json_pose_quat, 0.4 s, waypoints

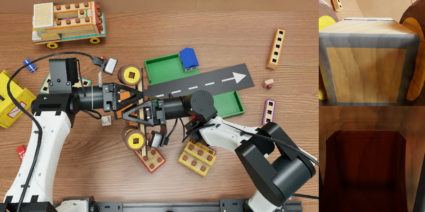R 242 116 254, -17 98 13, -44 -20 87, 32. L 289 87 270, 14 -97 -20, -43 -25 87, 31. Camera 31 40 899, 34 -1 -94, -2 -100 0
{"right": {"position": [0.242, 0.116, 0.254], "rotation": [0.118, -0.216, 0.622, 0.744], "gripper": 0.032}, "left": {"position": [0.289, 0.087, 0.270], "rotation": [0.600, 0.765, -0.131, 0.195], "gripper": 0.031}}

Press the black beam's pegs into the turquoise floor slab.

{"right": {"position": [0.243, 0.115, 0.253], "rotation": [0.119, -0.215, 0.622, 0.744], "gripper": 0.056}, "left": {"position": [0.289, 0.088, 0.270], "rotation": [0.599, 0.765, -0.131, 0.196], "gripper": 0.000}}
